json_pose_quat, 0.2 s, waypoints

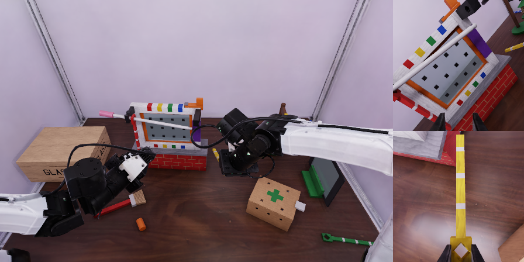R 284 -99 143, 36 26 -90, 21 -96 -19, 22. L 279 139 212, 88 -46 -10, -41 -64 -65, 29. Camera -158 -20 663, 77 2 -64, 2 -100 -1
{"right": {"position": [0.284, -0.099, 0.143], "rotation": [0.115, -0.970, -0.082, -0.198], "gripper": 0.022}, "left": {"position": [0.279, 0.139, 0.212], "rotation": [0.076, -0.612, 0.419, -0.667], "gripper": 0.029}}

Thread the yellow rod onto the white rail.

{"right": {"position": [0.251, -0.080, 0.170], "rotation": [0.143, -0.965, -0.109, -0.189], "gripper": 0.000}, "left": {"position": [0.264, 0.129, 0.216], "rotation": [0.078, -0.575, 0.473, -0.663]}}
